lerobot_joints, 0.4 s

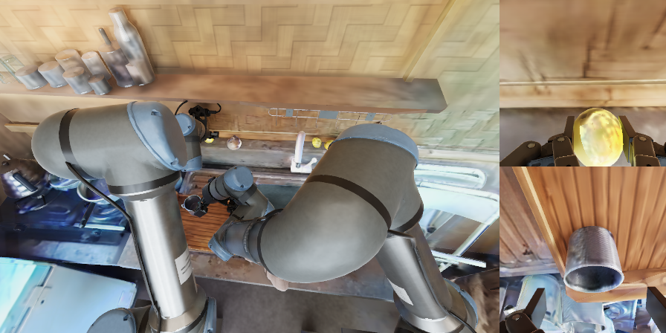R joints -31 -132 -108 6 103 161, 426 276 293, 9 61 -79, -99 14 -1, 87. L joints -76 -129 -106 0 83 10, 745 307 317, 59 1 -81, 1 -100 0, 42. Camera 74 2 1055, 57 10 -82, 12 -99 -4
{"right_j1.pos": -30.8, "right_j2.pos": -132.1, "right_j3.pos": -108.1, "right_j4.pos": 5.7, "right_j5.pos": 103.3, "right_j6.pos": 160.6, "right_grip.pos": 100, "left_j1.pos": -76.3, "left_j2.pos": -129.4, "left_j3.pos": -105.9, "left_j4.pos": 0.4, "left_j5.pos": 82.7, "left_j6.pos": 9.7, "left_grip.pos": 48}

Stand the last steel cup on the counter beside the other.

{"right_j1.pos": -30.0, "right_j2.pos": -138.8, "right_j3.pos": -103.6, "right_j4.pos": 8.2, "right_j5.pos": 103.4, "right_j6.pos": 161.8, "right_grip.pos": 100, "left_j1.pos": -76.3, "left_j2.pos": -130.2, "left_j3.pos": -105.9, "left_j4.pos": 1.3, "left_j5.pos": 82.7, "left_j6.pos": 9.7, "left_grip.pos": 2}
